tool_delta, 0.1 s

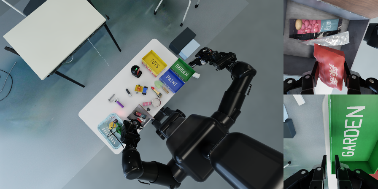R 484 944 402, -24 94 24, -70 0 -71, 18. L -33 922 -173, 21 98 -7, 87 -21 -45, 44. Camera 1047, 0 100 10, 100 0 0

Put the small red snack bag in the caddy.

R500500500500500500501 L500498508500500500497
